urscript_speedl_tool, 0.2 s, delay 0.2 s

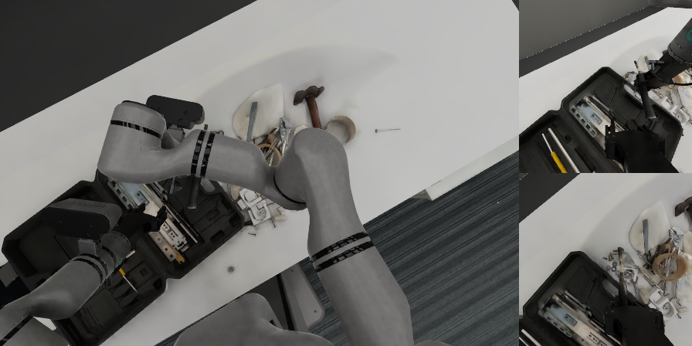R -147 604 48, -1 100 -5, 99 0 -16, 22. L -245 571 -44, 6 93 37, 99 -1 -14, 45. Camera 706, 1 100 8, 100 -1 0

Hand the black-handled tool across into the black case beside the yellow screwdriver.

speedl(in_tool([-0.008, -0.023, 0.004, 0.00, 0.00, 0.04]), a=5) # right
rq_move(255) # right
speedl(in_tool([0.018, 0.028, 0.043, -0.03, 0.01, 0.12]), a=5) # left
rq_move(78) # left
